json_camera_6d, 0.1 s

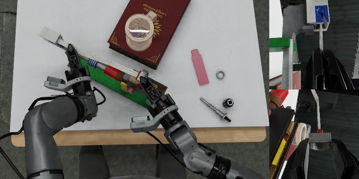R 23 -18 751, -53 -78 33, -17 -28 -94, 28. L -174 -113 832, -29 -95 16, 4 -17 -98, 2. Camera 952, 0 -18 -98
{"right": {"position": [0.023, -0.018, 0.751], "rotation": [-0.828, 0.560, -0.020, -0.169, -0.283, -0.944], "gripper": 0.028}, "left": {"position": [-0.174, -0.113, 0.832], "rotation": [-0.957, 0.276, -0.088, 0.040, -0.175, -0.984], "gripper": 0.002}}

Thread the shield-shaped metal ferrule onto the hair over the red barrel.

{"right": {"position": [0.018, -0.018, 0.753], "rotation": [-0.826, 0.564, -0.019, -0.171, -0.283, -0.944], "gripper": 0.000}, "left": {"position": [-0.172, -0.113, 0.831], "rotation": [-0.959, 0.268, -0.088, 0.042, -0.172, -0.984], "gripper": 0.000}}
